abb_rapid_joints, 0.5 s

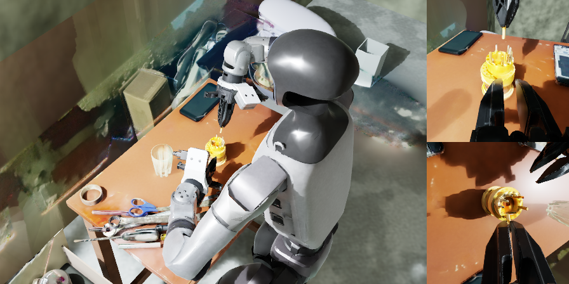R joints -58 -59 50 14 0 -48 70, 250 -105 107, -10 45 -89, 36 85 39, 3. L joints -26 49 -59 -2 -38 -16 -22, 223 -22 69, 26 -94 -21, -96 -27 1, 12. Camera -278 606 1049, 41 -52 -75, -79 -61 -1
T_ROB_R: MoveAbsJ [-57.6,-59.0,50.2,13.7,0.0,-47.6,70.3], vmax, fine, tool0;
T_ROB_R: g_MoveTo 2.8;
T_ROB_L: MoveAbsJ [-26.4,48.7,-59.5,-1.5,-37.9,-15.8,-21.7], vmax, fine, tool0;
T_ROB_L: g_MoveTo 12.0;

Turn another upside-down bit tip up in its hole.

T_ROB_R: MoveAbsJ [-56.9,-57.6,50.2,14.7,-1.7,-47.5,69.1], vmax, fine, tool0;
T_ROB_R: g_MoveTo 0.0;
T_ROB_L: g_MoveTo 11.5;
